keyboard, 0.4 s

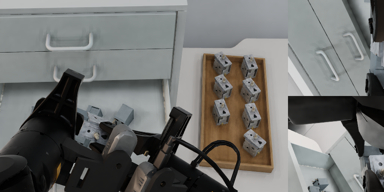R -42 475 289, -80 2 59, 43 -68 60, 22. L -95 463 312, 6 61 79, -40 74 -54, 20. Camera 765, 1 80 60, 100 -1 0

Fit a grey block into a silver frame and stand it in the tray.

R> d1 w1 x22 L> a1 r2 s10 l1 x20
